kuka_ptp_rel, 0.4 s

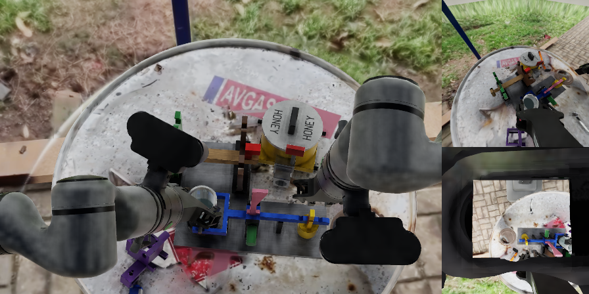R joints 81 76 -118 -102 -99 -104 81, 341 -96 157, 25 0 -97, 1 100 0, 17. L joints -54 -79 121 126 127 86 121, 351 77 105, 45 -26 -86, -54 -84 -3, 46. Camera 12 29 846, 51 2 -86, 4 -100 0

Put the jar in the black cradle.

R: GRIP(17.7)
L: PTP_REL {A1 -0.56, A2 -2.31, A3 2.91, A4 -0.73, A5 3.24, A6 0.90, A7 -0.82}
L: GRIP(0.8)
